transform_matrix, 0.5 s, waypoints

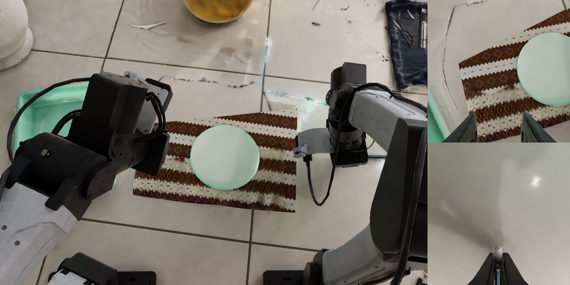R 271 -299 22, 1 -35 -94, 100 -1 1, 7. L 243 99 182, 53 -20 -83, -35 -94 0, 34. Camera 3 1 718, 39 -1 -92, -1 -100 1
right matrix: 0.010 1.000 0.006 0.271 0.937 -0.007 -0.349 -0.299 -0.349 0.010 -0.937 0.022; gripper: 0.007
left matrix: 0.775 -0.351 0.525 0.243 -0.291 -0.936 -0.196 0.099 0.561 -0.001 -0.828 0.182; gripper: 0.034

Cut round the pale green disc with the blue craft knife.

right matrix: 0.001 1.000 -0.018 0.266 0.925 -0.008 -0.380 -0.300 -0.381 -0.016 -0.925 0.016; gripper: 0.000
left matrix: 0.776 -0.348 0.526 0.243 -0.289 -0.938 -0.193 0.099 0.560 -0.002 -0.829 0.182; gripper: 0.035
